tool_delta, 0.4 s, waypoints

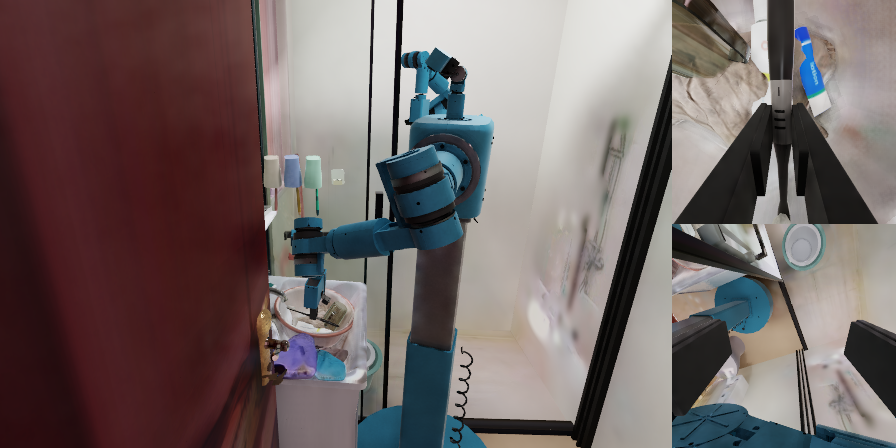R 322 236 1615, -2 100 -4, 40 5 92, 72. L -80 804 1251, -7 100 1, -20 0 -98, 12. Camera 795, 0 34 94, 100 0 0

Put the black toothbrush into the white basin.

R500500500 L503500510501504488488
